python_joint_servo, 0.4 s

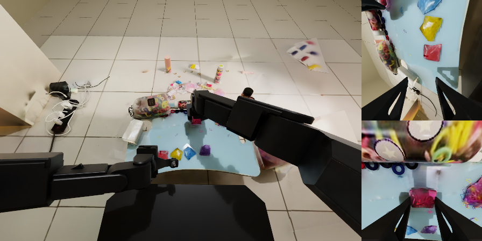R joints -47 4 75 -46 -68 -35 61, 601 -53 25, 1 1 -100, 9 -100 -1, 49. L joints 29 -39 -92 107 -5 4 -70, 398 138 80, 57 3 -82, -82 -1 -57, 59. Torso joints 268. Base. Camera 220 23 646, 52 0 -86, 1 -100 1
right.servo_j([-0.814, 0.073, 1.317, -0.795, -1.194, -0.607, 1.063])
right.gripper.move(0.049)
left.servo_j([0.509, -0.682, -1.602, 1.872, -0.092, 0.075, -1.220])
left.gripper.move(0.059)
torso.move(0.268)
base.move(0.000, 0.000, 0.000)

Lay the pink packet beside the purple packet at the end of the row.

right.servo_j([-0.756, 0.268, 1.370, -1.137, -1.149, -0.648, 1.095])
right.gripper.move(0.045)
left.servo_j([0.590, -0.858, -1.570, 1.957, -0.012, 0.023, -1.129])
left.gripper.move(0.060)
